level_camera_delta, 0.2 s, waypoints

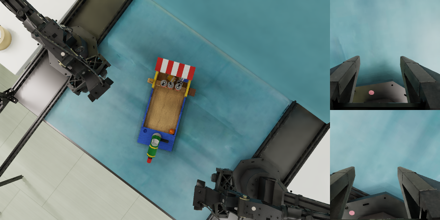R 172 894 -213, -23 97 4, 12 -1 99, 44. L -237 895 157, 16 97 -17, -72 0 -69, 39. Camera 1068, 0 100 6, 100 0 0

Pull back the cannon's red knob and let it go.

R500507497499499498501 L499507502502500503501
